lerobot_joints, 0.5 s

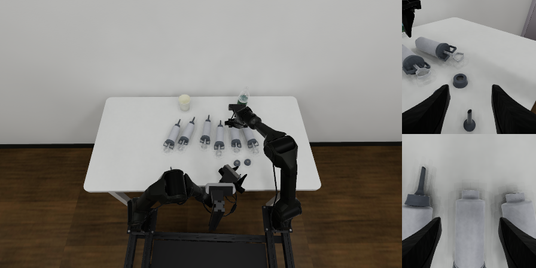R joints 23 123 -90 -11 44 27, 460 -153 78, 31 0 -95, 2 -100 1, 60. L joints -78 122 -51 -39 -54 15, 189 -148 98, 63 -71 -31, -74 -67 4, 46. Camera -164 45 1079, 50 -1 -87, -1 -100 0
{"right_j1.pos": 23.1, "right_j2.pos": 122.8, "right_j3.pos": -89.7, "right_j4.pos": -11.4, "right_j5.pos": 44.2, "right_j6.pos": 26.8, "right_grip.pos": 63, "left_j1.pos": -77.8, "left_j2.pos": 122.3, "left_j3.pos": -50.9, "left_j4.pos": -38.7, "left_j5.pos": -54.3, "left_j6.pos": 14.5, "left_grip.pos": 48}

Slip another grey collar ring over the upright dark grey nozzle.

{"right_j1.pos": 23.1, "right_j2.pos": 122.8, "right_j3.pos": -89.7, "right_j4.pos": -11.4, "right_j5.pos": 44.2, "right_j6.pos": 26.8, "right_grip.pos": 64, "left_j1.pos": -62.9, "left_j2.pos": 114.1, "left_j3.pos": -61.4, "left_j4.pos": -24.4, "left_j5.pos": -8.9, "left_j6.pos": 9.9, "left_grip.pos": 48}
